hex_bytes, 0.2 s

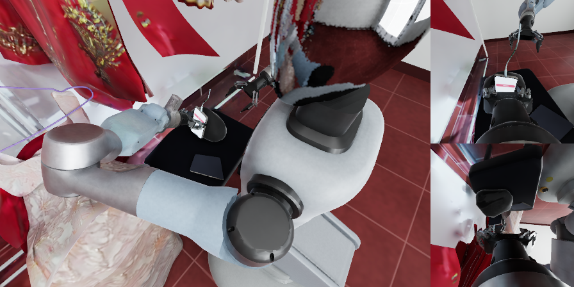R 69 688 706, -79 33 -52, 58 11 -81, 103. L -73 753 679, 47 67 57, 72 9 -69, 77. Camera 1297, -1 81 59, 100 1 0

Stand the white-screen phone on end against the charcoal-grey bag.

8008008008008008000007F77F78358038067F9A6A
